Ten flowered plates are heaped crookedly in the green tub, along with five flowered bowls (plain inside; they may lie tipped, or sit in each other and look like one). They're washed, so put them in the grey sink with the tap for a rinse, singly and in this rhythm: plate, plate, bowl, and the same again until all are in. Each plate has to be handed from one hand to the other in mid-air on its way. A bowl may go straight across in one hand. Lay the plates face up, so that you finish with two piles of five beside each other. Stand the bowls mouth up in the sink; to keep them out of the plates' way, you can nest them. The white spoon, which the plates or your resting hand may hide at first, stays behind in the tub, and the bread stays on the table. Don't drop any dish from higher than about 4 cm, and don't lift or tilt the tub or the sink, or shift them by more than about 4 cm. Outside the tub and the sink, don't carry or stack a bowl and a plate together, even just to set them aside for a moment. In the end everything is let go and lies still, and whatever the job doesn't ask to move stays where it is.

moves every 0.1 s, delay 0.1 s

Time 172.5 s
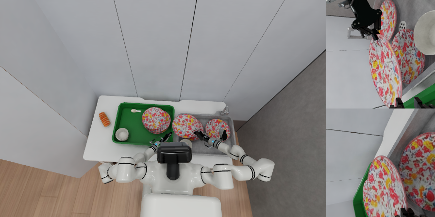C563 R565819358438549561533587464003e633740275 L511817357554540574472591471024e423774271

R561513492499514499498 L444520521502472505500e555507431
R563513491499514499498 L444521521501473504500
R564513490498515499498e499496483 L447520520502480504500
R565513491499515499498 L450519519502486504500
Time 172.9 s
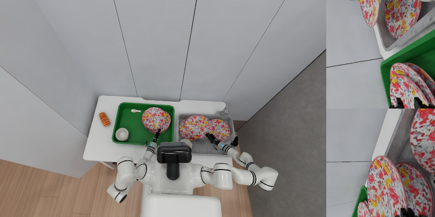C563 R590824356452550572527586457003e633740266 L489824366523539589477591466024e437776252

R565512492499514499498 L454518518501496505500e486501511
R564512492499514499498 L459515517502503505500e464499521
R558512494500513499498 L461512518503509506500
R552515494500512499498 L465513515503513507500
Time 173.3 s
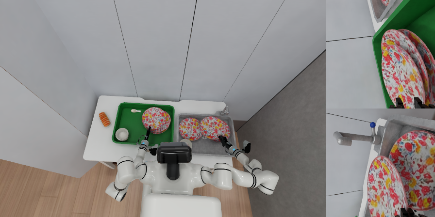C563 R616829353467552579520585452003e632742262 L472830372521538590475591468024e431774258

R531518499500508500498 L469511515503514508500
R514520504500503500498 L473509515504514508500
R501511506 L478508515503511506500
R500503503 L480507515504510506500
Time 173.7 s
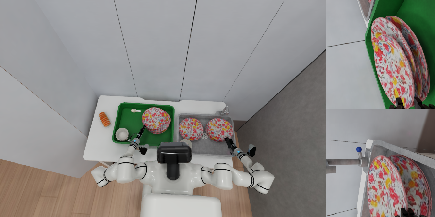C563 R624836353473553581517585450003e630747263 L461836377534537586465590475024e412768275

L490508515503505503500
L496510515502502503500
L502506508
L501502503
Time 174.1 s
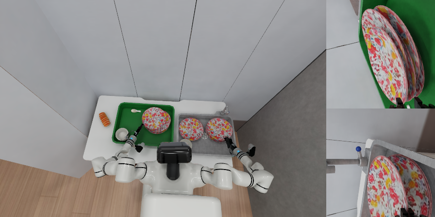C563 R624836353473552581517585450003e630748264 L458839382537536586461590479024e410766285

hold
hold
hold
R499509502502503500498 L504501506
R498518503504505500498 L507503512
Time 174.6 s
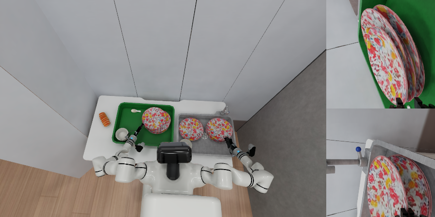C563 R624837354474551582517586452003e629750264 L459839383537536586461590479024e411766287

R495524501504505501498 L507504514
R495524501504504502498 L505504513
R496519501502502501498 L505504512
R497514502 L505505512
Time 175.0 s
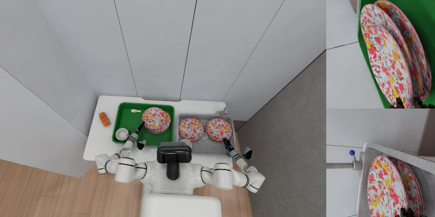C563 R623846354478547585513588455003e624759265 L461841388537536586461590479024e414768290

R498503502498498500514 L504505508500499500488
R498496501496497500512 L504505503500500500488
R500494501488489495517 L502503501500500500480
R499496500480482492509 L500500501500500501486
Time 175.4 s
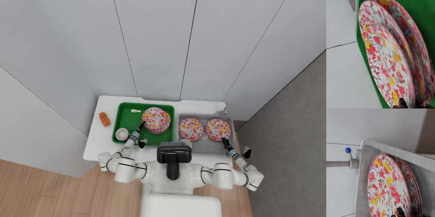C563 R621847354472555579517583447016e626755270 L462843390537536586461590479005e416769292

R504492503480479488506
R505493502481479486500
R505492501487485490500 L498490499
R504489500494491493500 L498479498
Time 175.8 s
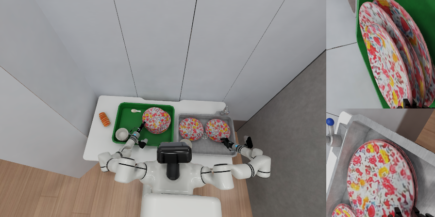C563 R621845353465577553543563436022e633739282 L463841390537537585460589479002e415768292

R504487487497496496500 L515472495500505498499
R506482481 L531472491500510498499e485484507
R503466485501499500500 L546477489501515499499
R495451493e505458481 L554481489501517499499
